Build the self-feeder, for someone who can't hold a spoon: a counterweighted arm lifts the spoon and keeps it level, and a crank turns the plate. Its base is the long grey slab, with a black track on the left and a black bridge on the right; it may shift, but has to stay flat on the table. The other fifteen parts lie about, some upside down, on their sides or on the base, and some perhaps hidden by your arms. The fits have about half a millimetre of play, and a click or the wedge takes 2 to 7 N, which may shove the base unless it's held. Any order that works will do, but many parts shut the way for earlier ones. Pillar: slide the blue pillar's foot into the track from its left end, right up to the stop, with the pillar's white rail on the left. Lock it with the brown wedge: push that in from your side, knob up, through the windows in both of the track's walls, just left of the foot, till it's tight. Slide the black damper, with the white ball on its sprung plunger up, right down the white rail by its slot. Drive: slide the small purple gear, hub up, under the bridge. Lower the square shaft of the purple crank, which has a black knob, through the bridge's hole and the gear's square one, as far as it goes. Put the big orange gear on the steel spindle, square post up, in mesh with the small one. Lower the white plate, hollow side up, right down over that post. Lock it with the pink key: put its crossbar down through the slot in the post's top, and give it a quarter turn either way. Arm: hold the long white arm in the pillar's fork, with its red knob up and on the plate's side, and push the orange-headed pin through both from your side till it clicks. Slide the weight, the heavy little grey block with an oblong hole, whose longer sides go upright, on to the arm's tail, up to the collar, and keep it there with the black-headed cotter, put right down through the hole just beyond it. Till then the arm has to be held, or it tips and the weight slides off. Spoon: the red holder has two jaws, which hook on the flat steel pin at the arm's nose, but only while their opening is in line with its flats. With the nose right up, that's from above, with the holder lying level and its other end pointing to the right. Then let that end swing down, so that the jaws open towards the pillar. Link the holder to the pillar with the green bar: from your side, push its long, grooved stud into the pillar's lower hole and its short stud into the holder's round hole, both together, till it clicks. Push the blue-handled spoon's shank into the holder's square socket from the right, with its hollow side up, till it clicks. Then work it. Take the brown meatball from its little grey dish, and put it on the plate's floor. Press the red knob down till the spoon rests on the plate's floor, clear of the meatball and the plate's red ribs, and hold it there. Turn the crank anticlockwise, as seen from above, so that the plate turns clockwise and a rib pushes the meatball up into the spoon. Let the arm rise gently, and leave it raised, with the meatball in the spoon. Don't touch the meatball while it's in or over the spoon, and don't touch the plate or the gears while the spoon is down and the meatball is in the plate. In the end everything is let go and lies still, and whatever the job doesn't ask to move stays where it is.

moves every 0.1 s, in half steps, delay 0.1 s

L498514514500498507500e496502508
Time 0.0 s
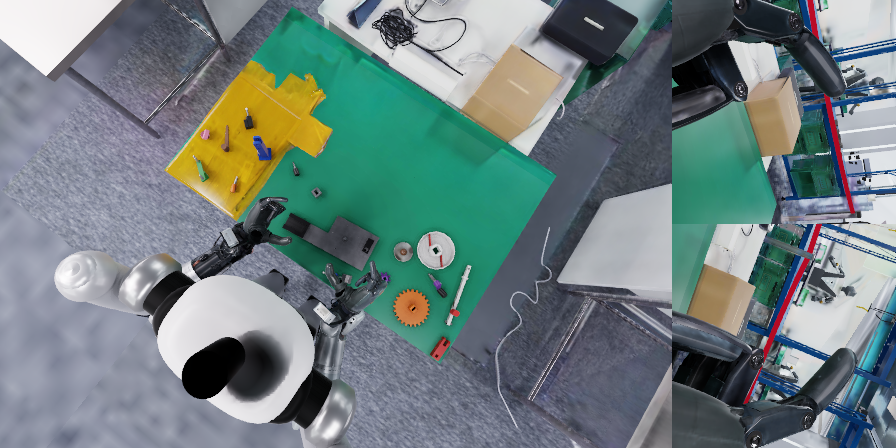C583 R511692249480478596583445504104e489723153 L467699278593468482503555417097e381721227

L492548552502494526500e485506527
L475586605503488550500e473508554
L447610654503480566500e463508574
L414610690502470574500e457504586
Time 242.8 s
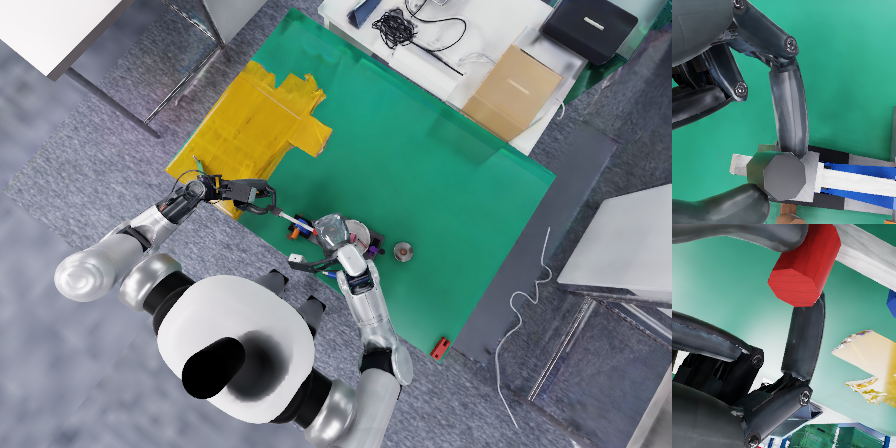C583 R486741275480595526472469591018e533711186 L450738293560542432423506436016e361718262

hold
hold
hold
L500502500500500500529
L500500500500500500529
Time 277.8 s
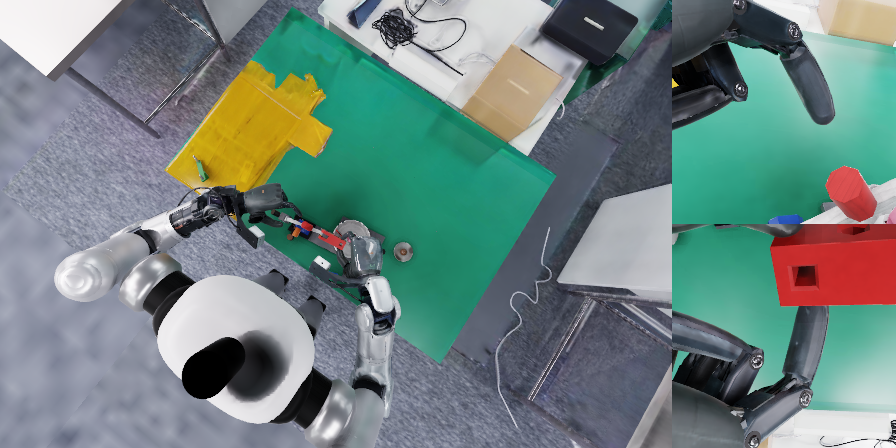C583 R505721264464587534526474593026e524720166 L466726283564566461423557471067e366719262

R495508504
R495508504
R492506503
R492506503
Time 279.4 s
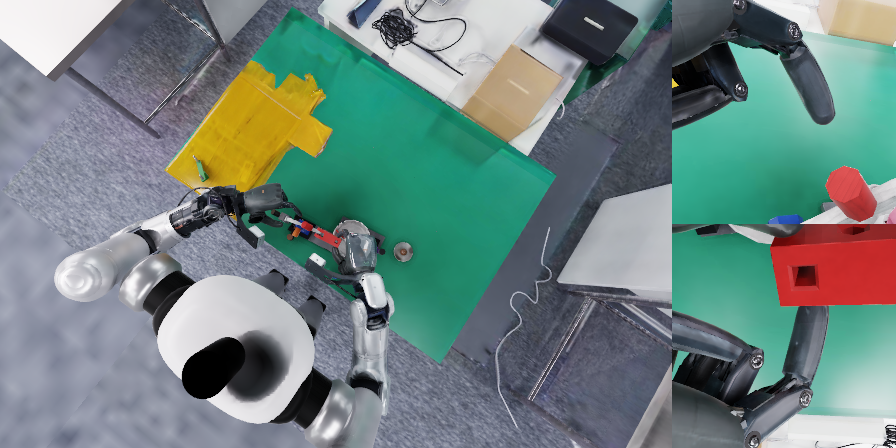C583 R502726266464587534526474593026e522721167 L466726283564566461423557471067e366719262

hold
R500502500
R499504498498500501500
R499506498
R500506500
R500506500
R500506500
R501506502
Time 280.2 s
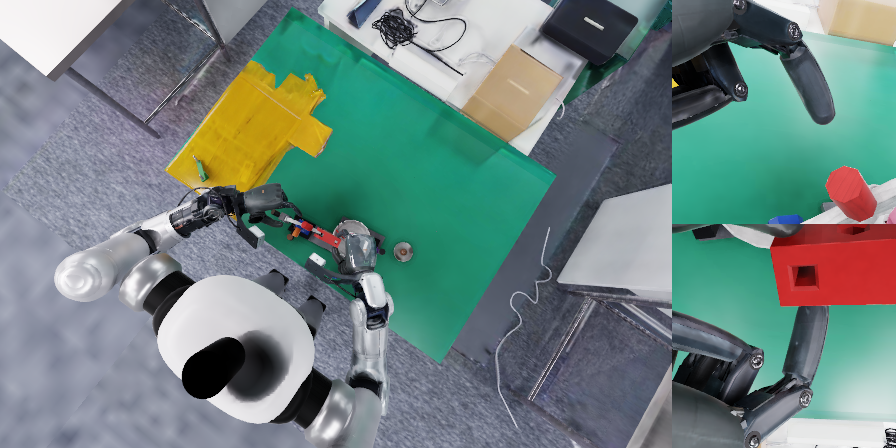C583 R502727266463587533526475593026e522721167 L466726283564566461423557471067e366719262

R502504503
R502502503
R501502504
R501502504
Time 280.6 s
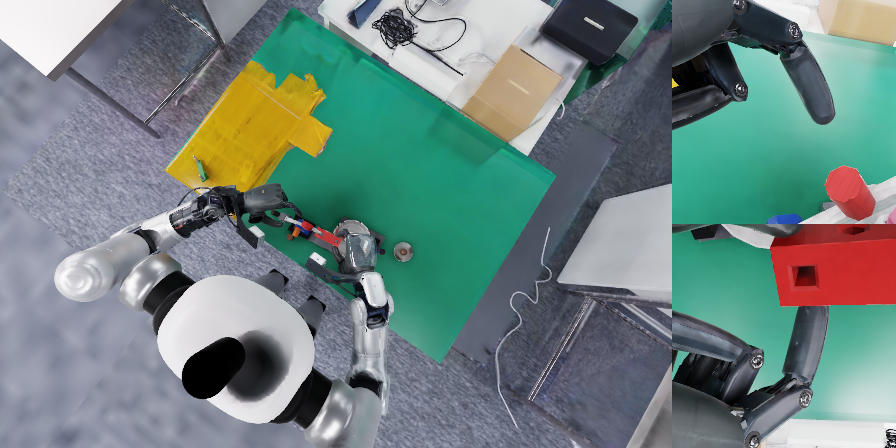C583 R502727266463587533526475593026e522721167 L466726283564566461423557471067e366719262

R501502504
R502502503
R502502503
hold
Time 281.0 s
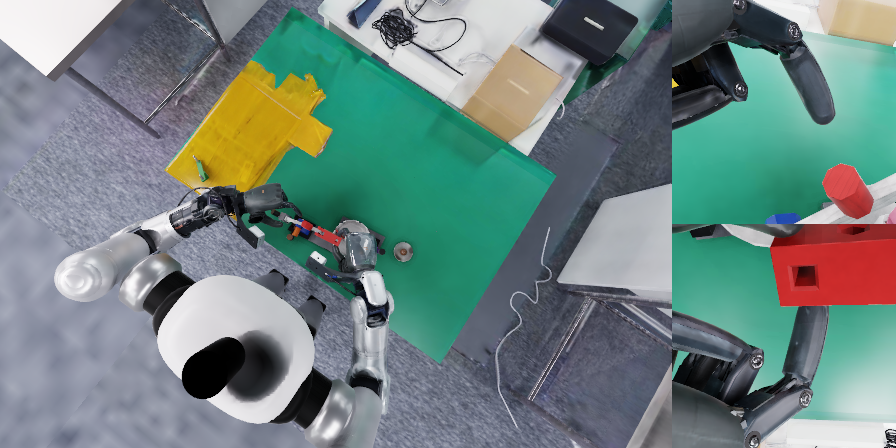C583 R502728267463587533526475593026e522721168 L466726283564566461423557471067e366719262

hold
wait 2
R498500501496500501500
R497500502494502502500
R496500501488500504500
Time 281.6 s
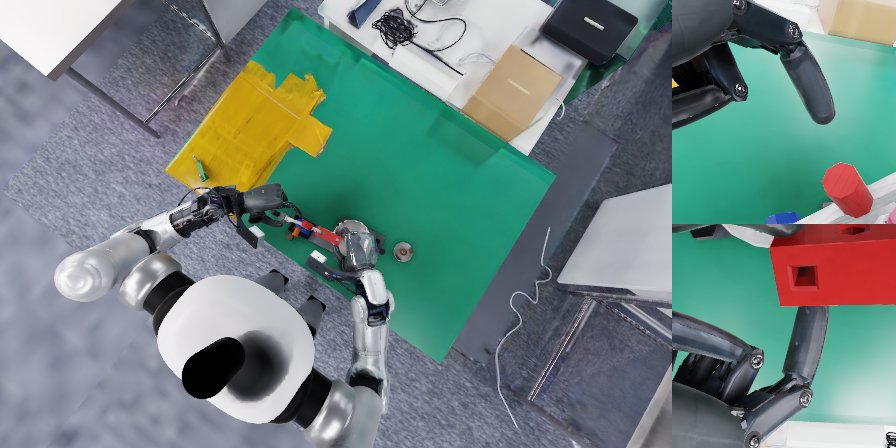C583 R502728267463587532526476594026e522720169 L466726283564566461423557471067e366719262

R497502500483498508500
R497500500482498509500
R500498500482500509500
R501496502491500505500
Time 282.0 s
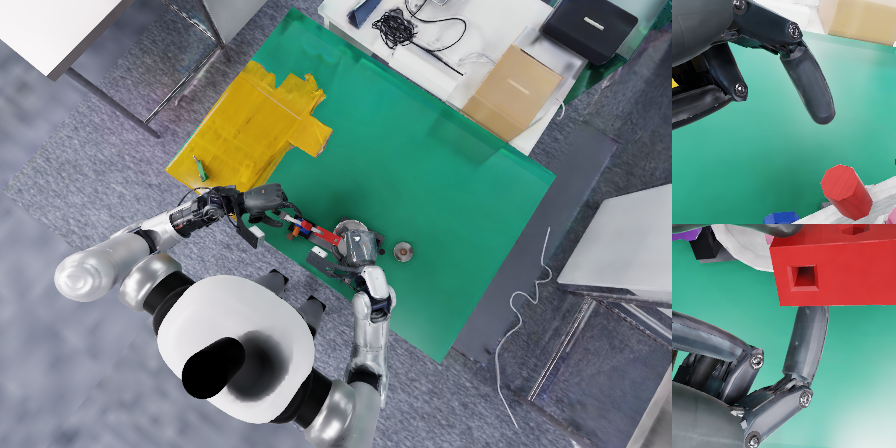C583 R501728267458588521526489596026e521720172 L466726283564566461423557471067e366719262

R501498502
hold
R502502499
hold
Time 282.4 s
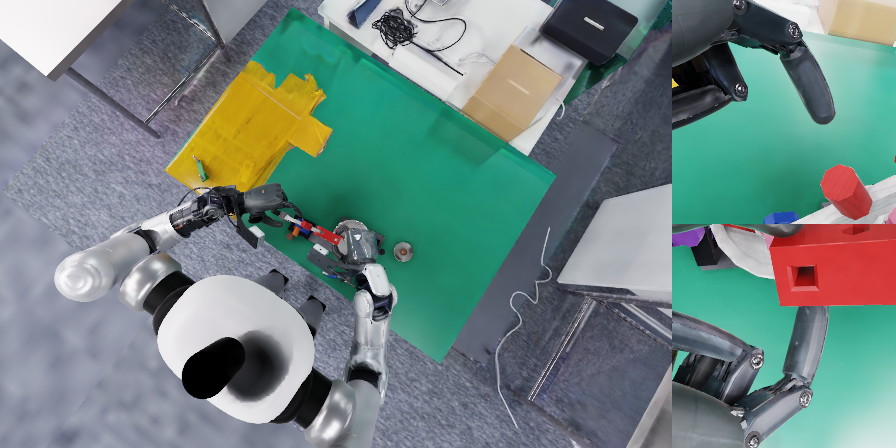C583 R502728267457588520526491596026e521720173 L466726283564566461423557471067e366719262

R502502499
R502502499
R502504499
R502504499
hold
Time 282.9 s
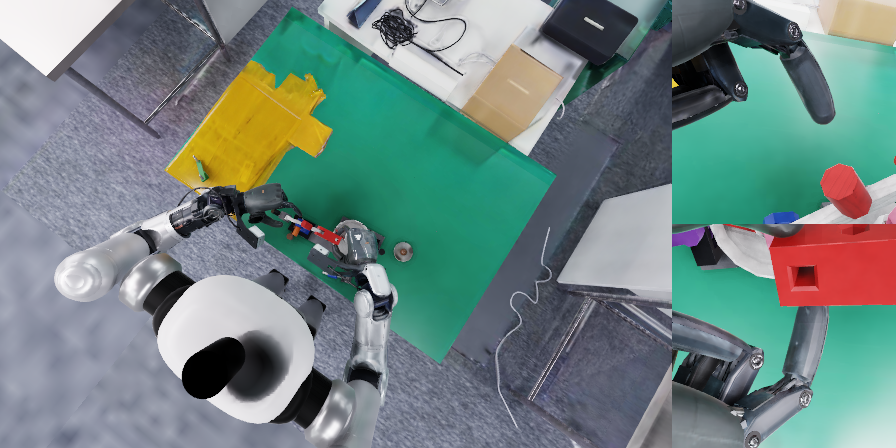C583 R502729268457588520526491596026e521720173 L466726283564566461423557471067e366719262

R500502497
R502504496
R502504496
R502502499
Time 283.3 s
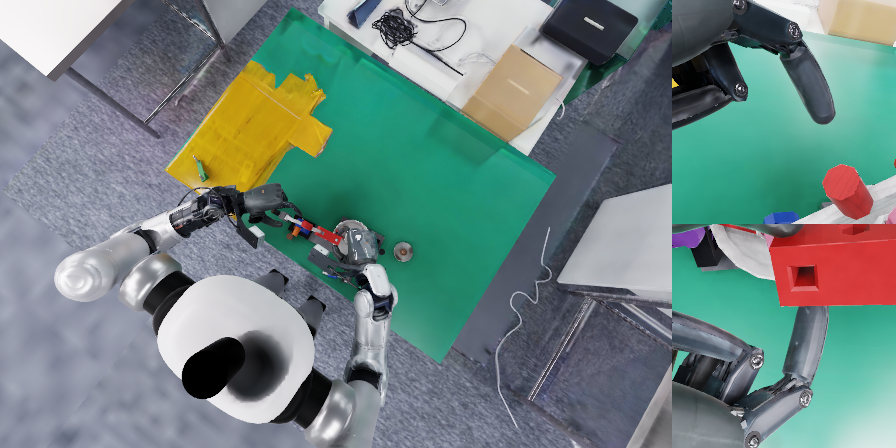C583 R502729267457588520526491596026e521720173 L466726283564566461423557471067e366719262

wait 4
R500502500
R499502498500504500500
R499504498
R497506500
R498506501
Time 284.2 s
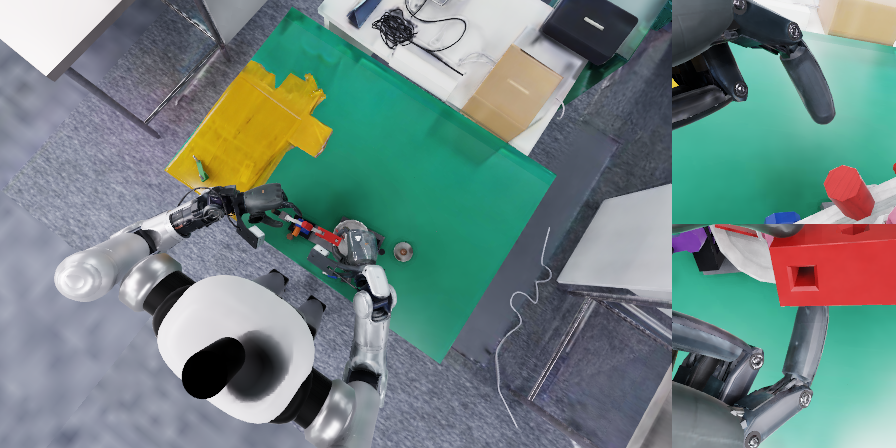C583 R502730267458588520528492596026e520720172 L466726283564566461423557471068e366719262

R498506501
R498506501
R500506500
R500506500
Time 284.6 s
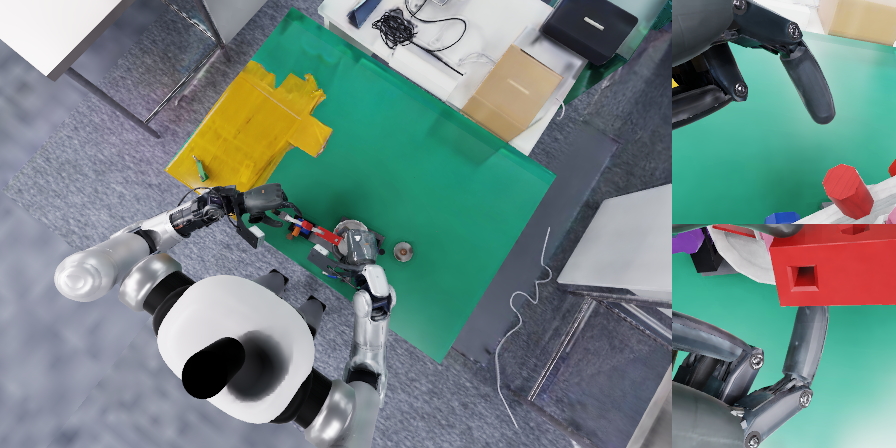C583 R502731267458588520528491596026e520720172 L466726283564566461423557471068e366719262

R500508500
R500506500
R499504498
hold
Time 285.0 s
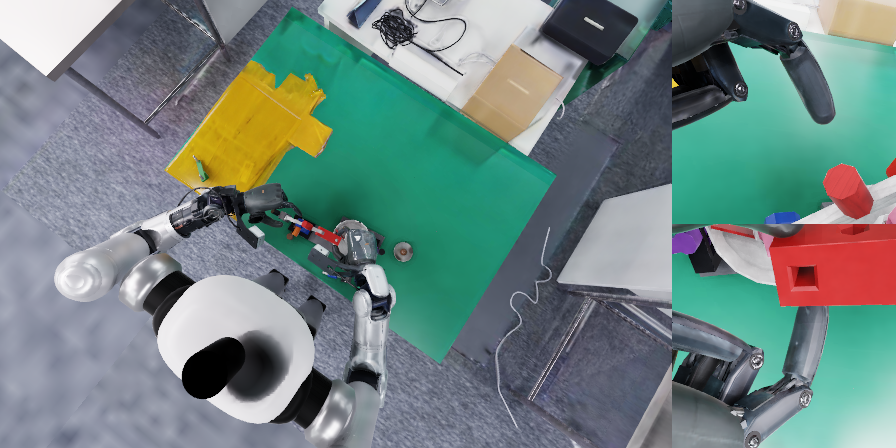C583 R502732267457588520528491596026e520720172 L466726283564566461423557471068e366719262

hold
R499508498506500511500
R498512501511500521500
R502514499509502518500
R502512499507502515500
R500512500508500517500
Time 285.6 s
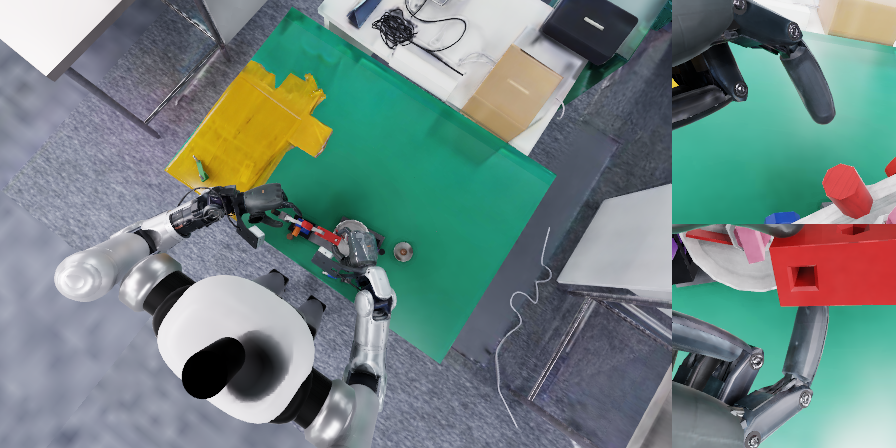C583 R502733268448581526529488595026e520721169 L466726283564566461423557471068e366719262

R500514500508500517500
R500512500507502515500
R499508498503502510500
R497508500503500510500
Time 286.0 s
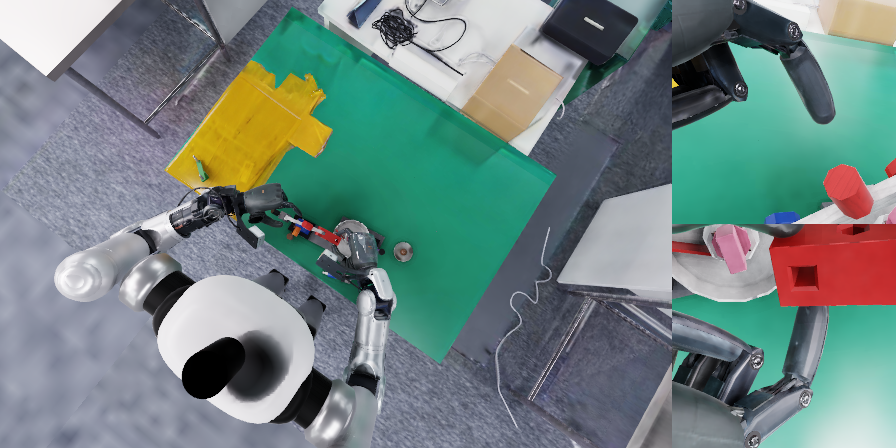C583 R501735268440574531530486594026e519721168 L466726283564566461423557471068e366719262

R497508502505500514500
R498510501507500515500
R497510500507500515500
R498508501505502514500
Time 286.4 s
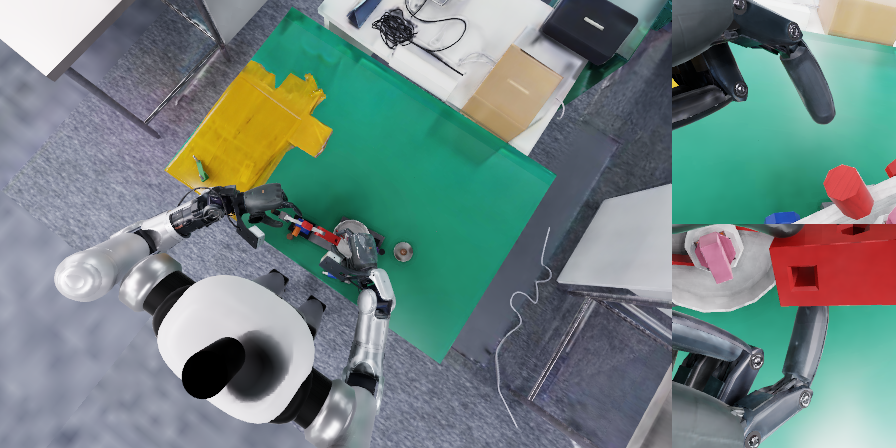C583 R501736268433567533531484594026e518722167 L466726283564566461423557471068e366719262

R497508502505502514500
R497508502507500515500
R497508502507500515500
R497508502507500515500
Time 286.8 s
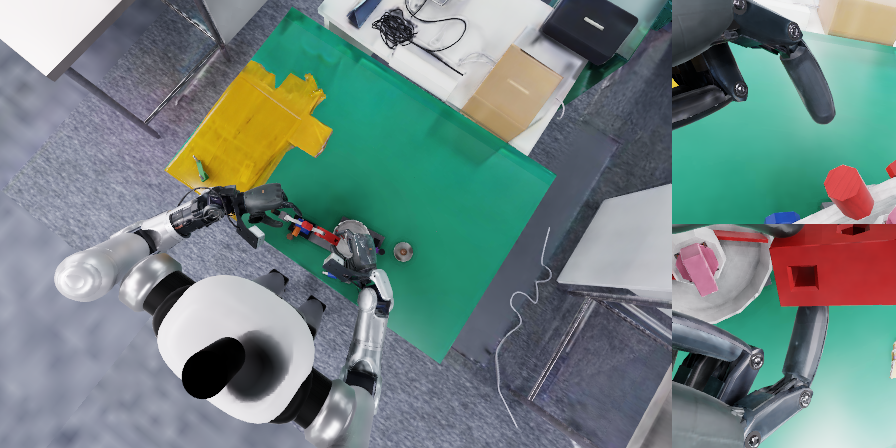C583 R500738268427558536533483593026e517722168 L466726283564566461423557471068e366719262

R497504502506500511500
hold
hold
hold
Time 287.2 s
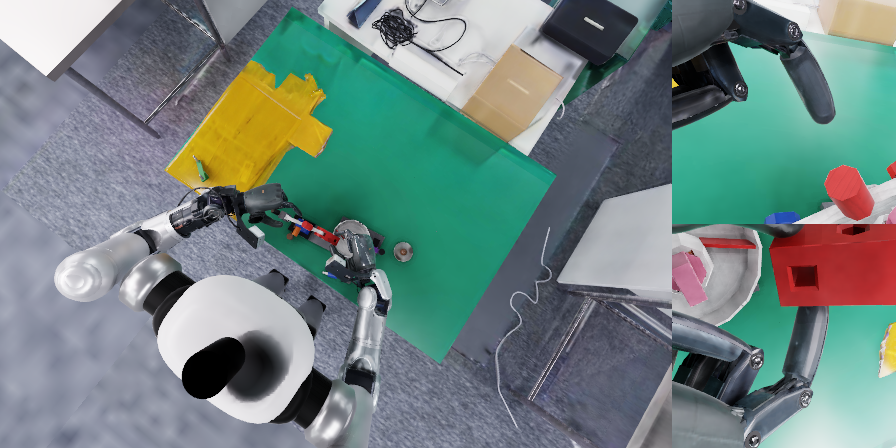C583 R500739268424553538534482593026e516722168 L466726283564566461423557471068e366719262

hold
L498500507500498500500e500500500
L495500524497492502500e500500497
L488502547494482505500e504502495
L480504569490474507500e504504489
L467508586487468510500e507504487
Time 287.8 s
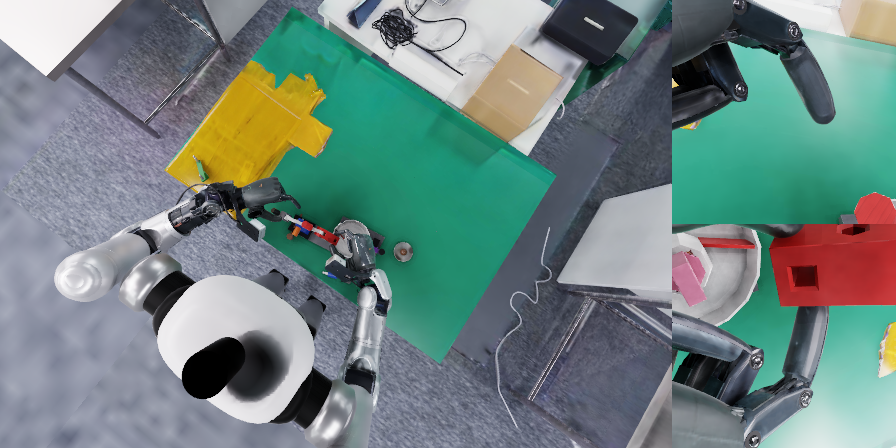C583 R500739268424553538534482592026e516722169 L465726290566566465425555463068e366719261

L455512600483462511500e508506484
L440518606477456510500e508506481
L423524607475452509500e509506478
L404530601473450511500e506506475
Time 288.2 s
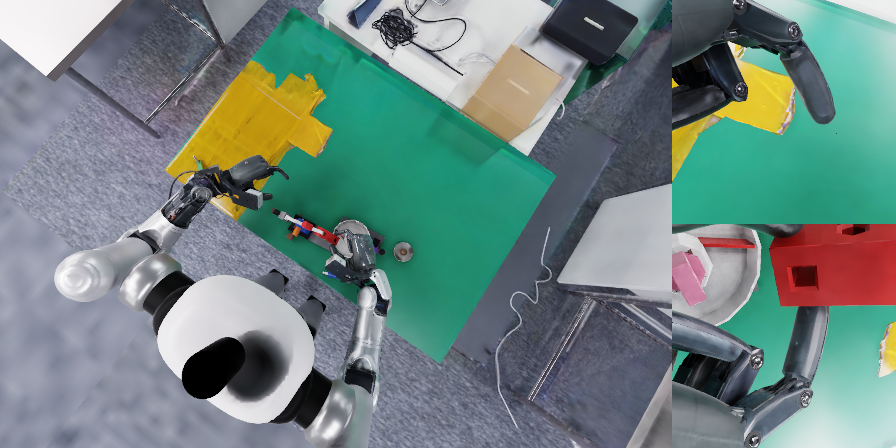C583 R500739268424553538534482592026e516722169 L455728310569567475436543437068e368720258

L388536594469448512500e508506474
L375542581465448510500e509506473
L366546562465450507500e509506473
L360552542464452505500e508504471
